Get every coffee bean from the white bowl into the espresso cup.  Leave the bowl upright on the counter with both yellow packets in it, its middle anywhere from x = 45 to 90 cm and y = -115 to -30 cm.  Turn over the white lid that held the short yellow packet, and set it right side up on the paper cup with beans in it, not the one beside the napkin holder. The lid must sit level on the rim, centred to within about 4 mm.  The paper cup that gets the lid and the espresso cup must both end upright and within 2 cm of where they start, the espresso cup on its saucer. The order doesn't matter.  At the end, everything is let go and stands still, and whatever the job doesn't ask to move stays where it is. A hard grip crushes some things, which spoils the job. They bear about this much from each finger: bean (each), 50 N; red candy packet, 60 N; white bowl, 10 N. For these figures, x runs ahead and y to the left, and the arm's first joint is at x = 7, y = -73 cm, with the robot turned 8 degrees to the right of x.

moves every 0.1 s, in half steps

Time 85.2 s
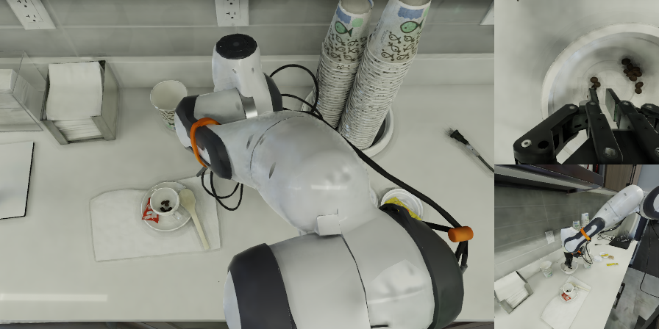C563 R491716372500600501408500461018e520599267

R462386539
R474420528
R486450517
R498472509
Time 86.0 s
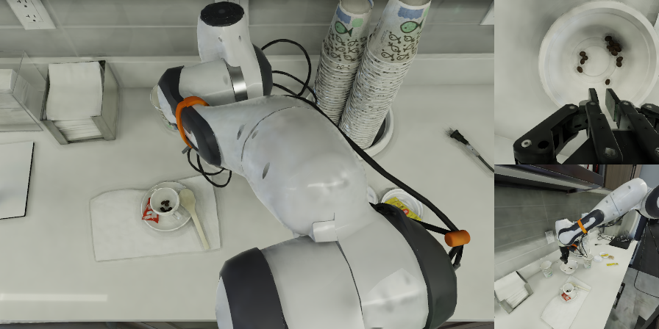C563 R486705376500600500408500460018e518598267

R503492503
R503496500
hold
hold
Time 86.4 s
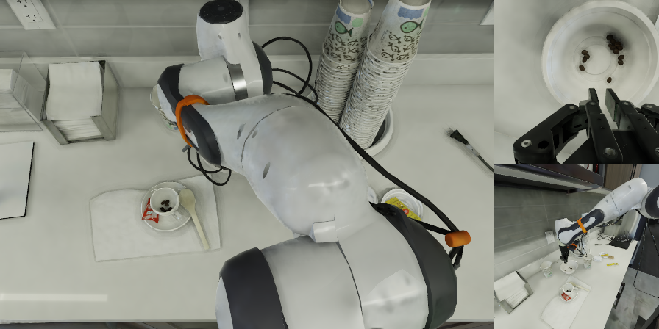C563 R487704376501600501408501461018e518598267

hold
hold
R514514480500500500506
R529528466500500500506
R538550459
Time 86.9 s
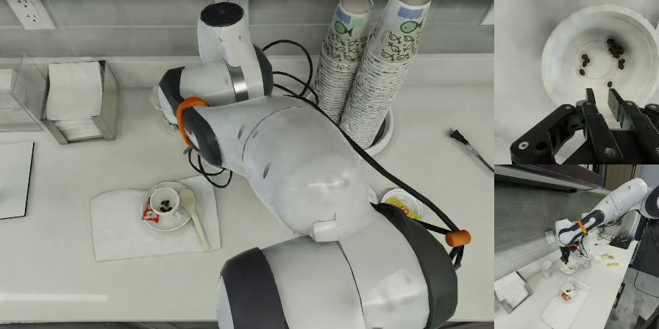C563 R488707375501600499408501461024e519598267

R539558460
R535556465
R526538472
R518530481
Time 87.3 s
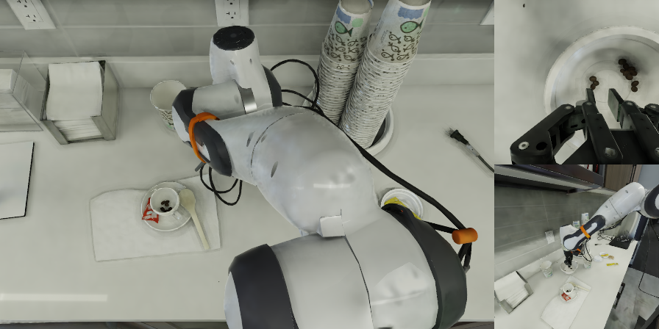C563 R492715370501600498408501462024e520598267

R512524489506496500500
R508522494506496500500
R507518498506496500500
R506518500506498502500
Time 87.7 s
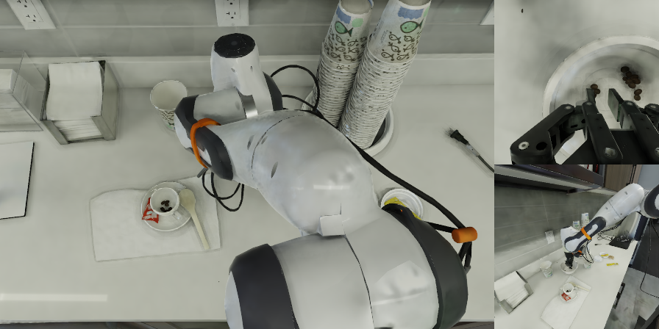C563 R492718369502600498408501461024e520598267

R506520502506498502500
R505522504506498502500
R505524504506498502500
R505524504506498502500
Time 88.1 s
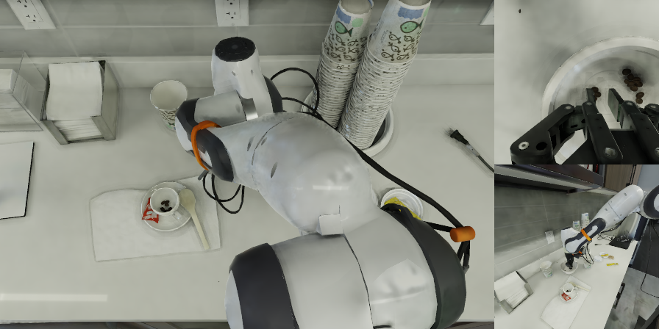C563 R493720369502600498408501461024e520599267

R505524507506498502500
R505520507507498501500
R505514507507498501500
R505510507507498501500
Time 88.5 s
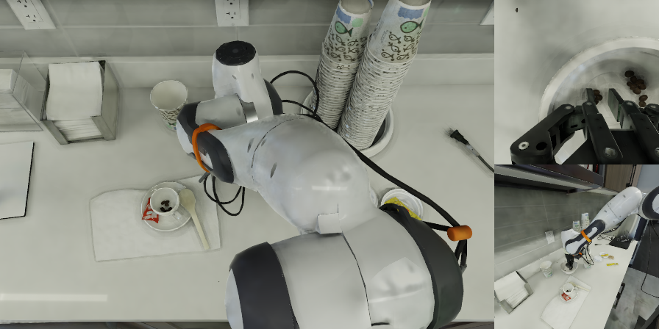C563 R493722369502600498408501461024e520600268

R503508505504498501500
R503506505
R503506505
R503506505
R503506503
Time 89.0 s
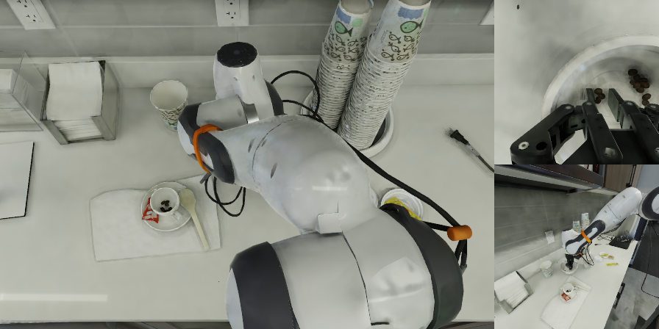C563 R493722369502600500408501462024e520600268

R501504498
hold
hold
R498502496
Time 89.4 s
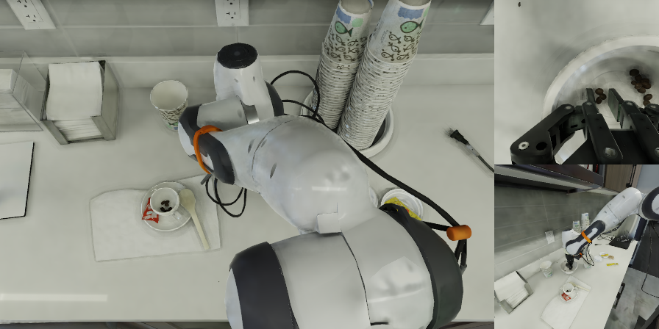C563 R493722370502600501408502461024e520600268

R498502496
R498502496
R498502496
R500502494
R500502494500500500476
R500502494500500500476
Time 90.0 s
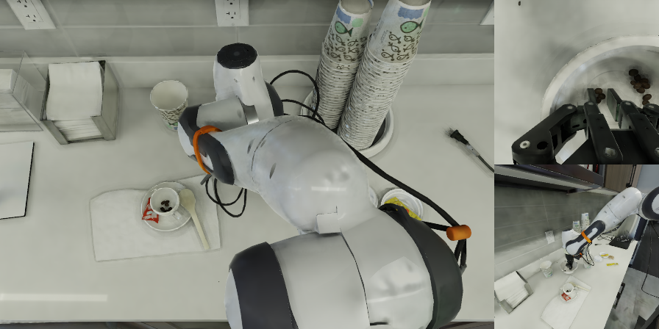C563 R493722370502600501408502460016e520600268

R501502496500500500479
R504502495500502500488
R507502495499502502492
R507502495499502502492
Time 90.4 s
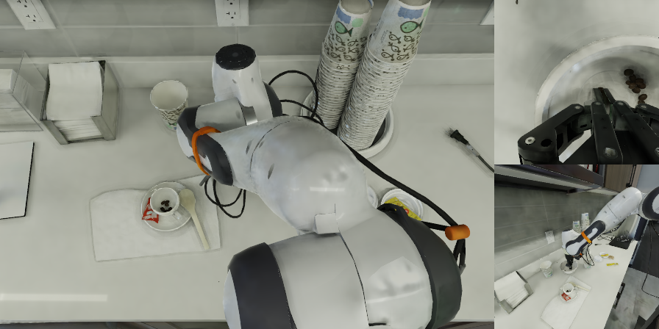C563 R492722370502600501408502460008e520599267

R505502497499502502492
R505502497
R505502497
R505502497
R505502497
R505502497
R505502497
R505502497
R505502497
R505502497
R505502497
R505502497
R505502497
R502474494
R501444493
R491402482
R479364472497504500492
R459374449497508500492
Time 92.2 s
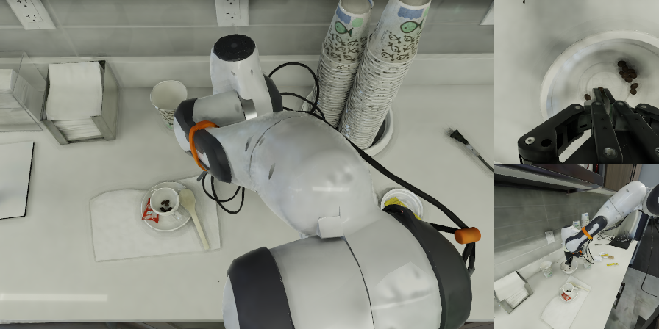C563 R491713370501600503408502460008e520595265

R440400428494512500492
R429432413493516499492
R447462426493514499492
R449476428493516499492
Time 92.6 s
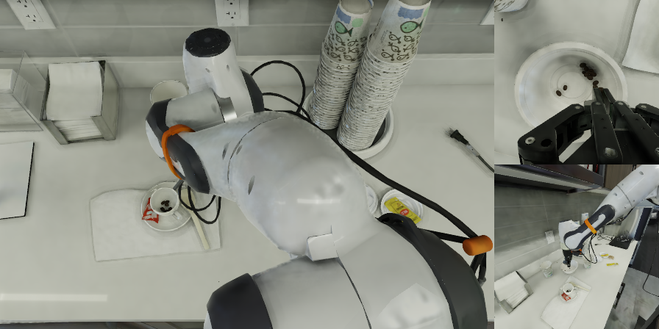C563 R482705362501600502407502463008e517586259

R446478431496518499492
R437478428497520500492
R447476445499516502492
R443474444500516500492
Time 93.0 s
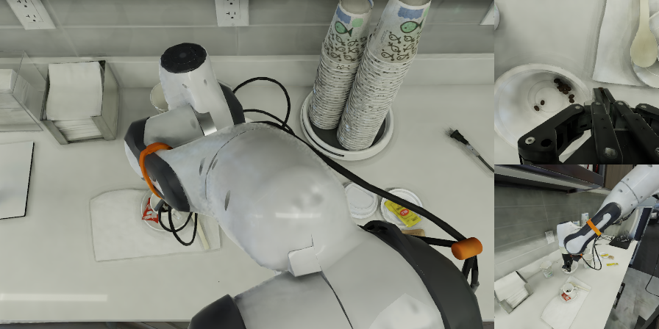C563 R473705353502600500405502468008e514583256

R441474442502518501492
R434474436502520501492
R448476447502516501492
R444474445500516500492
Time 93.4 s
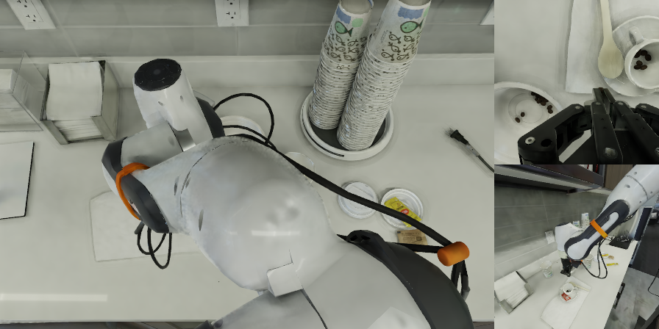C563 R465705345502600501404502474008e511580252

R440474444500518500492
R434474439500520500492
R445476451502516501492
R449486454502514501492
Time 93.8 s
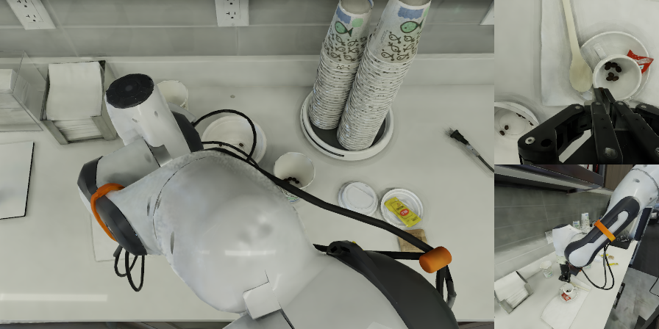C563 R456704338502600500402502479008e508578249

R459494462502514501492
R463500466502514501492
R474496475500512500492
R483500486500510500492
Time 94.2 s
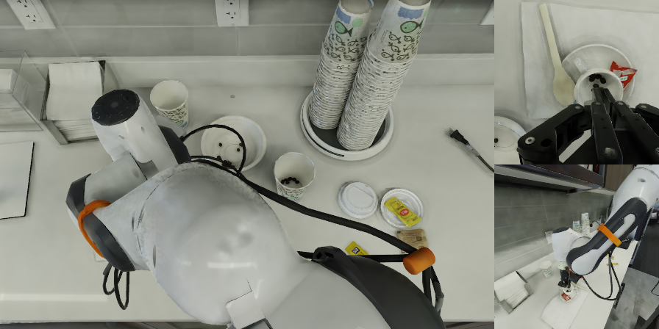C563 R452706333502600500402502483008e506577248

R491504498502508501492
R496506505502506501492
R498508506502506501492
R496510507
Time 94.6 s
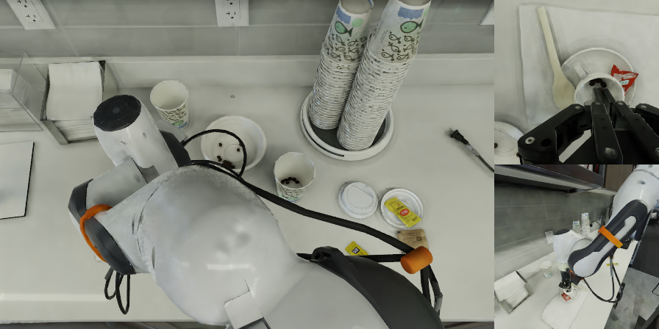C563 R452708332502600500401502483008e506577248

R495512509
R494514510
R492514512
R491508511
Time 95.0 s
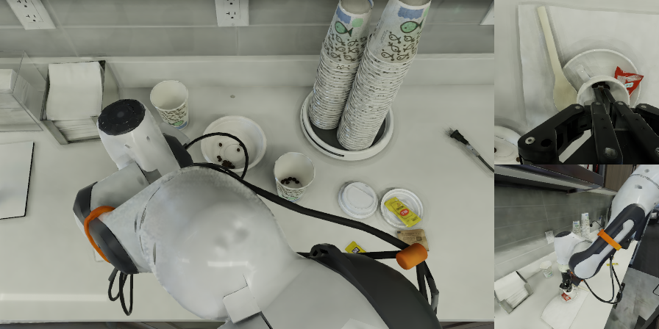C563 R453711332502600500401502484008e505578249

R491502511
R491496511
R490494512
R490494512
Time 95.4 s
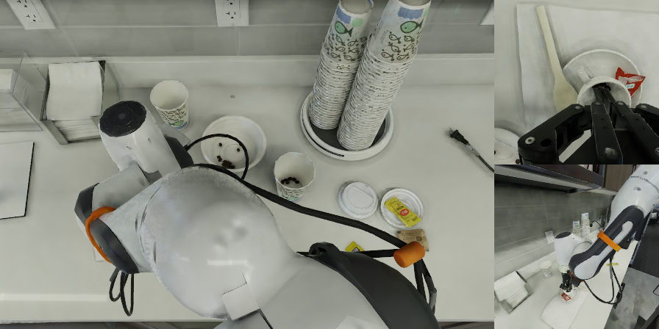C563 R453711332502600500401502484008e505579249

R491494511
R491494511
R492496506
R495500503
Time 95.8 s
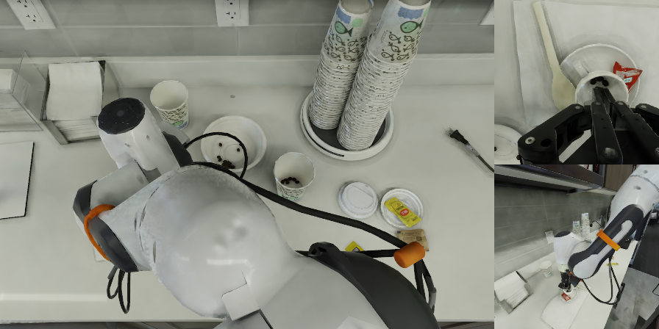C563 R452710334501600501401501486008e505579249

R497502500
hold
R504502498
R504500498
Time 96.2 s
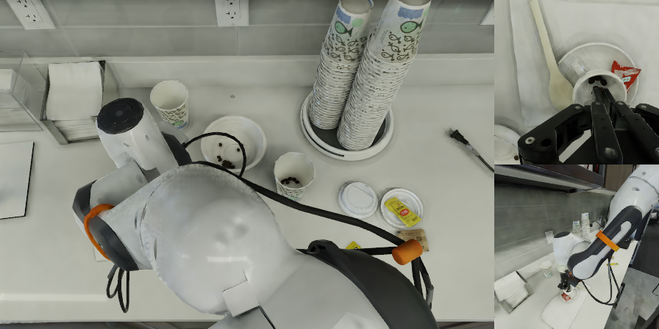C563 R451711334501600501401501486008e505579250

R503498497
R501498496
R501498496
hold
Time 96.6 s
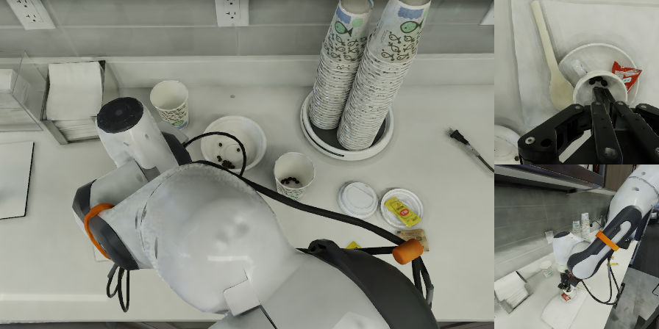C563 R451711334501600501401501486008e505580250

hold
hold
R501498498500500500514
R501498498500500500507
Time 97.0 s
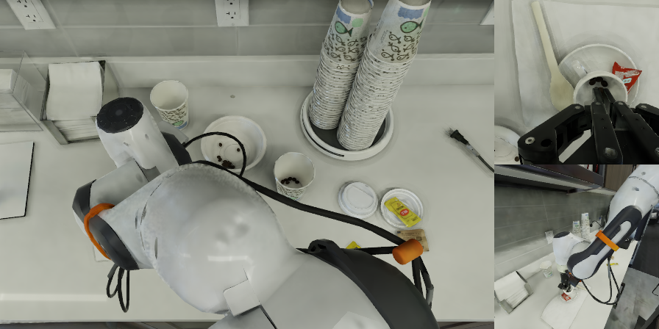C563 R451711334501600500401501486012e505580250

R500498500500500500507
R501496498
R500472500
R500446500
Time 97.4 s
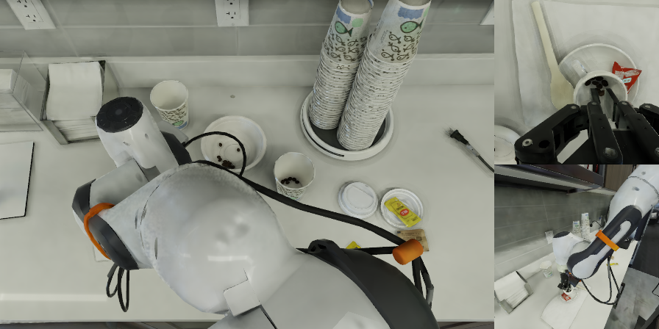C563 R451710334501600500401501486015e506579250

R519438521500504500500
R537438540500508500500
R543454542500508500500
R552476553499510502500
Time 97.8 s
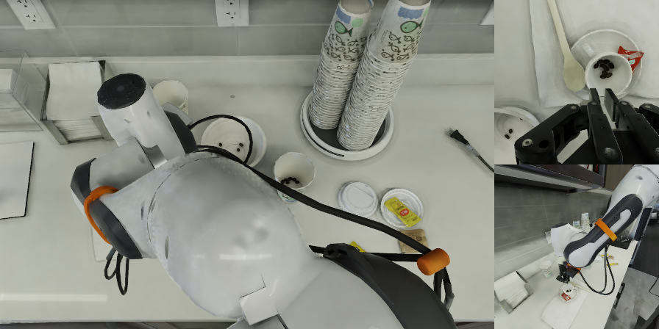C563 R456702339502600501401502489015e508577249

R554494559499510502500
R556504566499510502500
R556510576499510502500
R555516581497508503500
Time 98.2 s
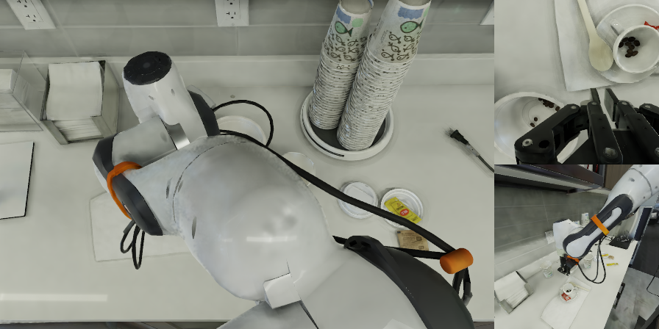C563 R466700348504600501400504497015e511579251

R552518584497508503500
R551518585498508506500
R551518585498508506500
R551518585498508506500
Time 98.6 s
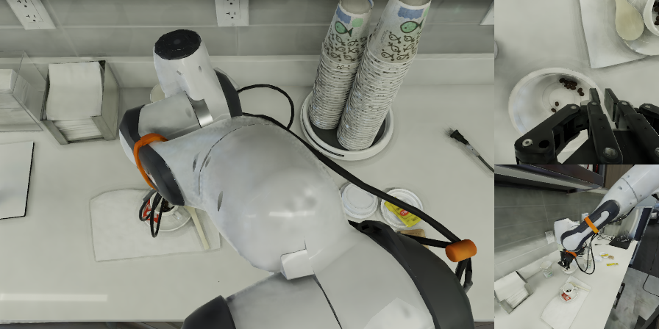C563 R476701359504600501400504503015e513584257

R548518586499506504500
R542516580499506504500
R534516571499504504500
R525516560499502504500
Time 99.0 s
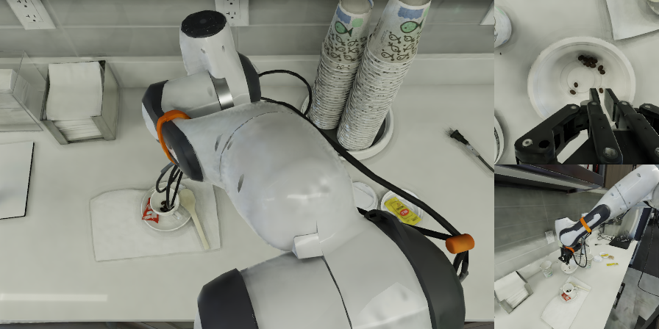C563 R484702369504600500401504509015e515590262

R514514549499500504500
R509514542500500506500
R507512535
R505512531
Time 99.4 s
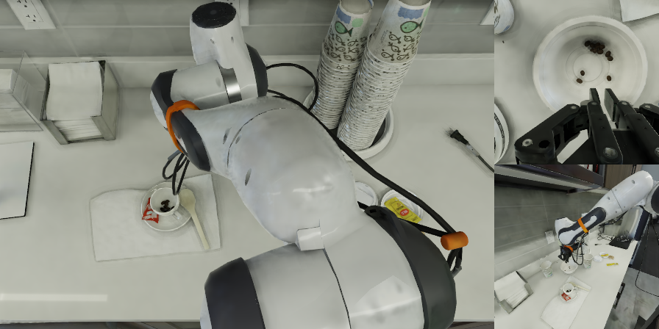C563 R487703374504600501401504512015e515595264

R506510526499498504500
R505510525
R505510525
R503510524499498504500
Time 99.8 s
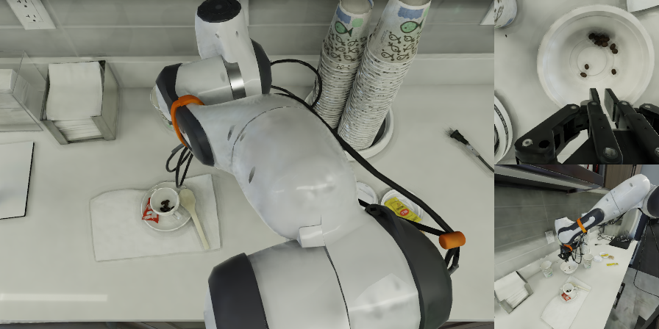C563 R489703377504600500401504513015e516597266

R502512520499498504500
R499512517499496504500
R495510512500496506500
R494510510500496506500
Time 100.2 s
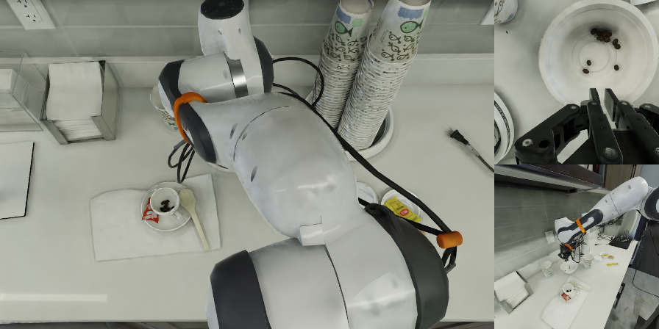C563 R490703378504600500401504514015e516599267

R494508508500494506500
R494508508499494504500
R495508506
R496506505
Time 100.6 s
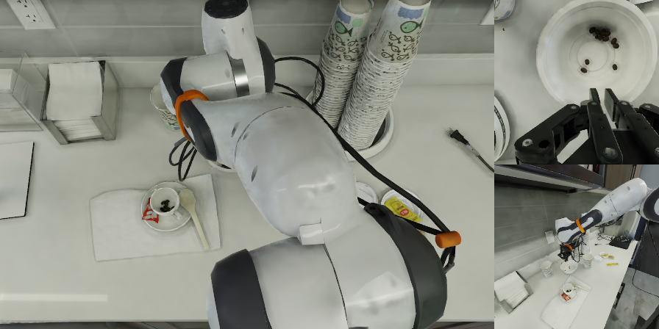C563 R490704379502600500401502512015e516600267

R496504502
hold
hold
hold
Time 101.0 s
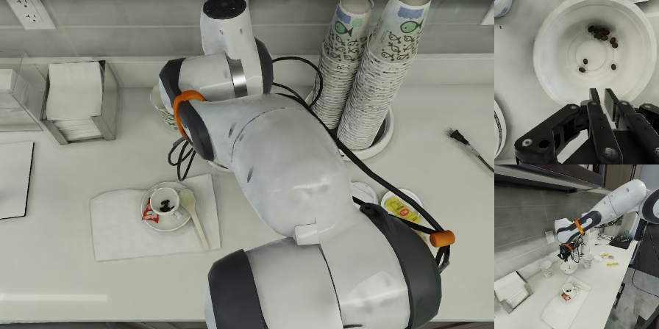C563 R489704379502600500401502511015e515600267

hold
hold
hold
hold
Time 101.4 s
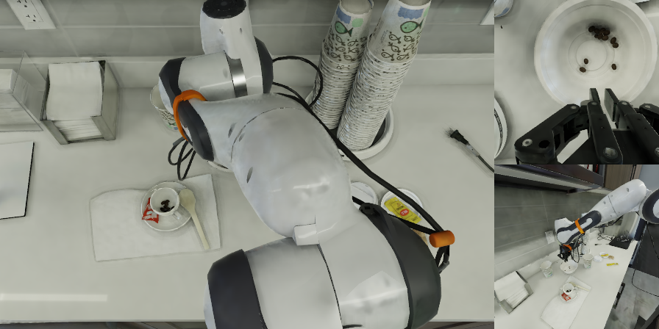C563 R489704379502600500401502511015e515600267

hold
hold
R502504494500490500514
R505508491500476500514
R508512488500464500511
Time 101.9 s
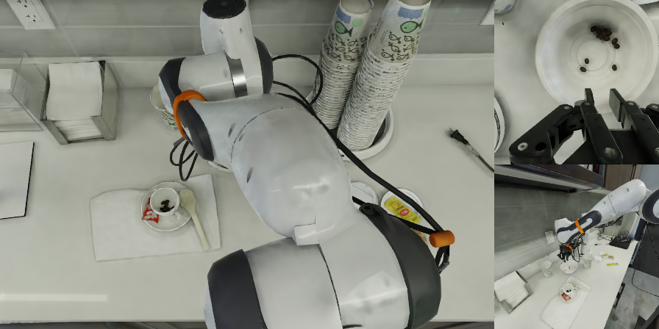C563 R489704379502600500400502505028e515600267

R510518482502454501500
R511520481502450501500
R511520481502448501500
R511520481504446501500
